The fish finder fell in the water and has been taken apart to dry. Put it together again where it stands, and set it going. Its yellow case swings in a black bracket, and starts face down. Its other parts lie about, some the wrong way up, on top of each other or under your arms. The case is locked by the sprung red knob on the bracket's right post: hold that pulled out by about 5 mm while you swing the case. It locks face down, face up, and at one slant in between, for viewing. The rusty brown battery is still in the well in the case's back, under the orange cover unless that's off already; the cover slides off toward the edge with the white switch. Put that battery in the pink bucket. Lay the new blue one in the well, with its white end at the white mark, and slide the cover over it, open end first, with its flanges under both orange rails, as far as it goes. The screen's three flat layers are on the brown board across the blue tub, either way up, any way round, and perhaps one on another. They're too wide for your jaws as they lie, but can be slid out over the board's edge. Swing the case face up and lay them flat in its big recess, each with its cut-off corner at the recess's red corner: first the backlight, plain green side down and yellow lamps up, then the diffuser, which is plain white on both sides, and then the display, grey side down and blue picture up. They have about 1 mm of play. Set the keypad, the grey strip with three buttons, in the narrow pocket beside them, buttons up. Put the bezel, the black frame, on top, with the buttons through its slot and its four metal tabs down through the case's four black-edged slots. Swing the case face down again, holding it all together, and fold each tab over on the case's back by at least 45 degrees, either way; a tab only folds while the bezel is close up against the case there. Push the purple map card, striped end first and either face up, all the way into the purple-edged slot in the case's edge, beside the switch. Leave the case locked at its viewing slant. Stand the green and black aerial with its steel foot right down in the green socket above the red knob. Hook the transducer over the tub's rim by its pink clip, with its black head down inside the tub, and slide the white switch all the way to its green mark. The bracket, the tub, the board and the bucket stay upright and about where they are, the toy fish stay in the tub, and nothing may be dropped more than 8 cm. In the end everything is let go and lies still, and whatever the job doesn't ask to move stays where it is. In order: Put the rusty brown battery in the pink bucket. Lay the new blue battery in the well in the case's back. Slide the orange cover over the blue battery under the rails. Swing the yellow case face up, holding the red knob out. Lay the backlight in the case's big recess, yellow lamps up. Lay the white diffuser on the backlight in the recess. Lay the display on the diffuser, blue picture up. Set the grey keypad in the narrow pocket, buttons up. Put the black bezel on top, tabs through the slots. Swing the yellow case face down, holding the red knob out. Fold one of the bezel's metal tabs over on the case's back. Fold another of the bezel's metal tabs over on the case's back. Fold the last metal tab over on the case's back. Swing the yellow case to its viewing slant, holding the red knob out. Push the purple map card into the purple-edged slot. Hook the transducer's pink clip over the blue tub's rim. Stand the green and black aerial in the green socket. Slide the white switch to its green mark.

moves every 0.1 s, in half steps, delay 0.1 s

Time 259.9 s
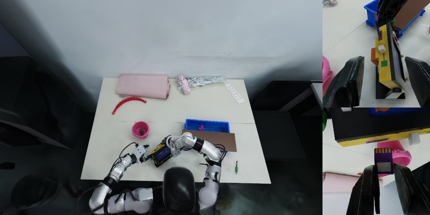C562 R504743322463587533417485446021e560703292 L485738307574543551557499418049e432703243

R502518500496502494490
R504522500494502492490
R506514496494500494490
R508506494494500494490
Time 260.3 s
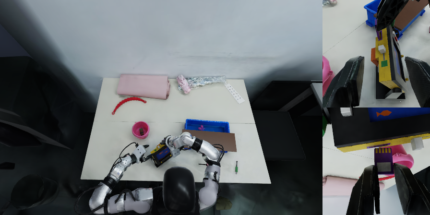C562 R504746322466589530416486447021e558704292 L485738307574543551557499418049e432703243

R508502496494500492490
R508504500494500490490
R506504502491498488490
R504506502491498488490
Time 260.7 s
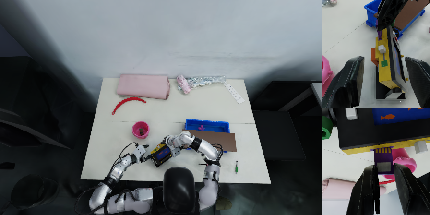C562 R505746322470591528416489447021e556702292 L485738307574543551557499418049e432703243

R502508500491498484490
R502510498493498480490
R498510496493496476490
R500512496493496476490
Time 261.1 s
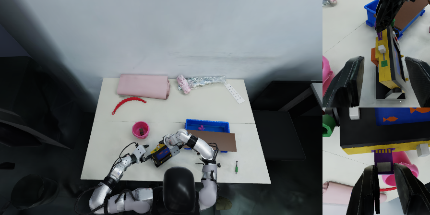C562 R504747322481595524417498445021e549700293 L485738307574543551557499418049e432703243

R502508498495498484490
R504506500496500494490
R504504500
hold
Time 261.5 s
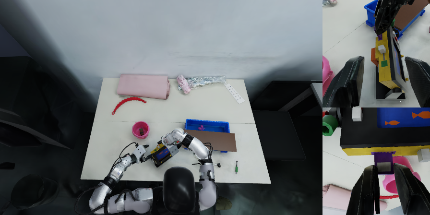C562 R504748322485596522417500444021e546699293 L485738308574543551557499418049e432703243

hold
hold
hold
hold
